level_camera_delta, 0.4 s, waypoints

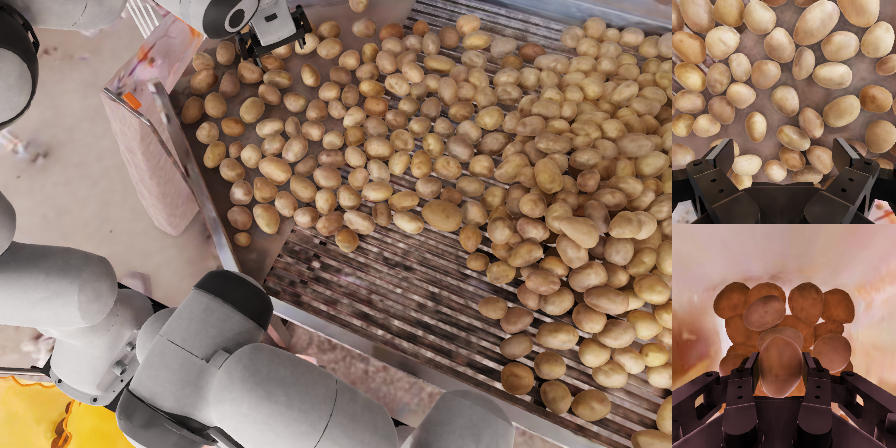R -169 1250 7, 20 97 -16, -13 -14 -98, 37. L -115 812 686, 8 99 14, -92 13 -38, 85. Camera 995, 0 93 36, 100 0 0

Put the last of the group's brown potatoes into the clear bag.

R494509501501502500518 L500500500500500500500
